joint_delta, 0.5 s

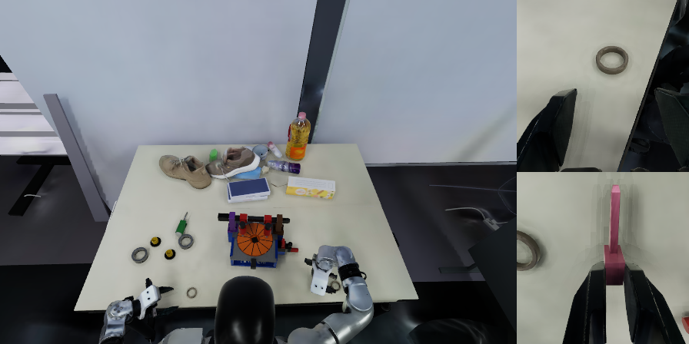R joints -72 -68 65 26 -27 -64 62, 277 -232 29, 0 -2 -100, 23 97 -2, 11. L joints 26 58 17 9 -36 -21 -73, 157 255 37, 45 -74 -49, -86 -51 -1, 59. Camera -84 -17 987, 66 2 -75, 7 -100 3

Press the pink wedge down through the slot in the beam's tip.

R529468499432589663554489 L500500500500500500500499
